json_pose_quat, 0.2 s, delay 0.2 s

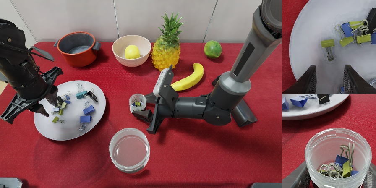R 266 -8 26, 30 85 -44, 94 -34 -1, 51. L 220 238 87, 0 7 -100, 93 -38 -3, 27. Camera -2 -22 458, 59 2 -81, 2 -100 -1
{"right": {"position": [0.266, -0.008, 0.026], "rotation": [0.309, -0.694, -0.486, -0.431], "gripper": 0.051}, "left": {"position": [0.220, 0.238, 0.087], "rotation": [0.028, -0.830, -0.557, -0.018], "gripper": 0.027}}

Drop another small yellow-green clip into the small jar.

{"right": {"position": [0.265, -0.008, 0.026], "rotation": [0.309, -0.694, -0.487, -0.432], "gripper": 0.047}, "left": {"position": [0.217, 0.243, 0.084], "rotation": [0.035, -0.829, -0.557, -0.018]}}
